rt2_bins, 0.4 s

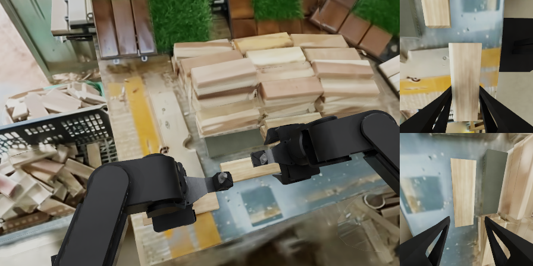R 550 -97 51, 22 14 -97, 97 3 23, 67. L 493 130 58, 0 -20 -98, -100 -1 0, 47. Camera 392 173 583, 41 -21 -89, -23 -97 12

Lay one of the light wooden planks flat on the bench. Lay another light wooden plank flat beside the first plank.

0 142 104 145 127 131 126 79 122 107 128 127 127 127 167
